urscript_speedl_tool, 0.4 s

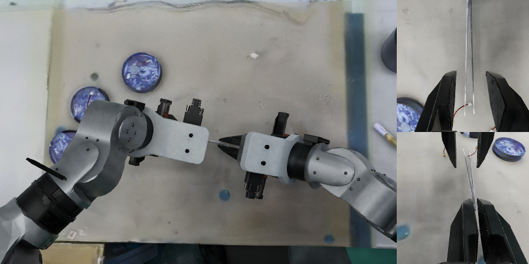R -40 672 74, -87 42 26, 23 -12 97, 4. L -118 684 89, 25 97 6, -23 12 -97, 27. Camera 713, -12 98 14, 99 12 0

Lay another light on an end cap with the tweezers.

speedl(in_tool([-0.014, -0.003, 0.008, -0.02, -0.01, -0.01]), a=5) # right
rq_move(255) # right
speedl(in_tool([-0.005, -0.002, 0.015, 0.00, 0.00, 0.01]), a=5) # left
rq_move(179) # left
